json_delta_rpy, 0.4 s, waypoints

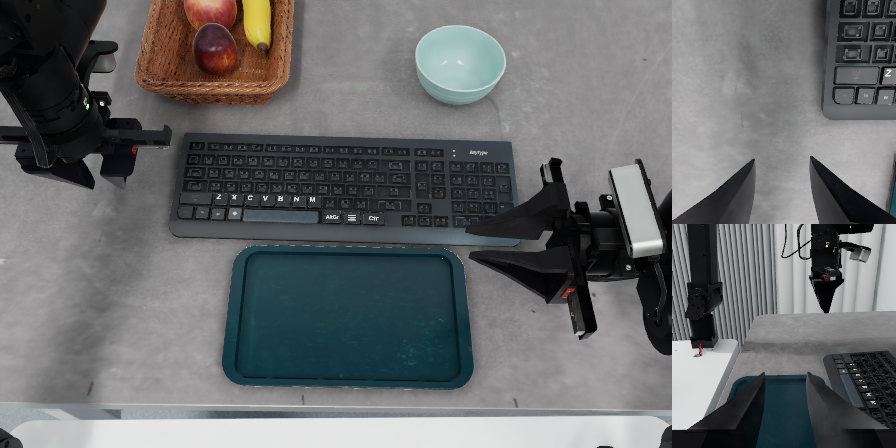R 205 -128 156, 2 100 0, 100 -2 -2, 24. L 303 245 114, 4 0 -100, -4 -100 -1, 29. Camera -33 5 623, 48 0 -87, -1 -100 0

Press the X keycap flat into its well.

{"done": true}
